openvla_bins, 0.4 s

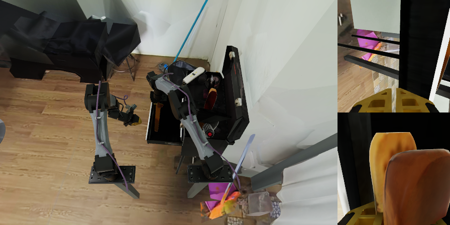R -65 -61 1186, -4 45 89, 100 6 1, 14. L -181 59 1147, 86 31 41, 51 -42 -75, 0. Camera 908, 1 -51 -86

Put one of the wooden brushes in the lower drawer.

128 134 137 127 129 128 0 128 128 128 128 128 128 0
